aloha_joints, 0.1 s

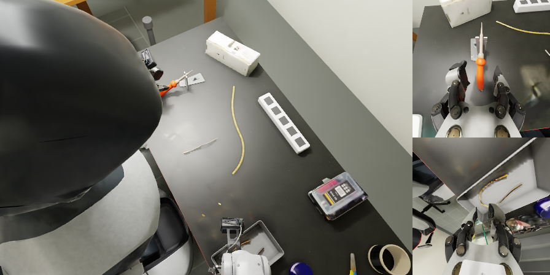R joints -129 17 103 -138 -19 5 55, 220 -271 81, 4 6 -100, 86 -51 0, 24. L joints 123 -79 -123 -119 61 -29 -26, 318 417 98, 86 -10 -51, -11 -99 1, 55. Camera 161 -199 970, 19 34 -92, 87 -50 0
[2.143, -1.372, -2.155, -2.073, 1.060, -0.507, -0.459, 0.45, -2.258, 0.298, 1.803, -2.406, -0.334, 0.087, 0.960, 0.20]

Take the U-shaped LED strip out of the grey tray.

[2.149, -1.383, -2.152, -2.074, 1.083, -0.501, -0.446, 0.45, -2.295, 0.314, 1.807, -2.399, -0.344, 0.105, 0.937, 0.20]
